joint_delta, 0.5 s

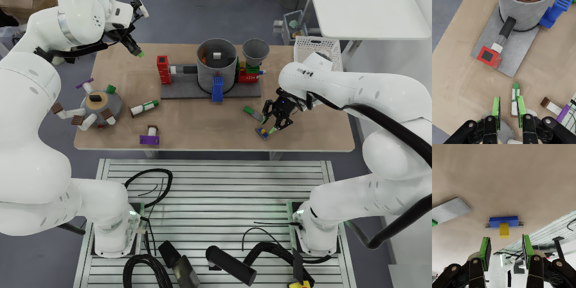R joints 10 -10 7 -146 34 120 49, 340 -210 50, -30 40 -87, -80 -59 0, 43. L joints -4 -21 -3 -123 -17 117 57, 504 287 302, 22 -29 -93, -84 -55 -3, 22. Camera -192 25 1009, 43 -2 -91, 0 -100 2

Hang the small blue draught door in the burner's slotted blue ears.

R510520510486521537490495 L500500500500500500500499
